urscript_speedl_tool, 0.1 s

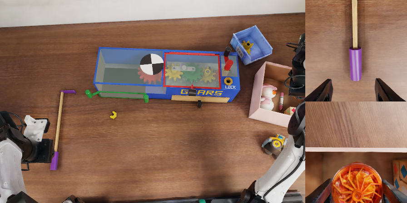R 507 813 364, 42 90 -8, -27 4 -96, 51. L -350 796 146, 0 99 11, 100 0 2, 45. Camera 885, -1 93 37, 100 1 0

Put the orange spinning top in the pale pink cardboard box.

speedl(in_tool([-0.009, -0.012, 0.021, 0.05, 0.00, 0.02]), a=5) # right
rq_move(155) # right
speedl(in_tool([0.000, 0.000, 0.000, 0.00, 0.00, 0.00]), a=5) # left
rq_move(137) # left
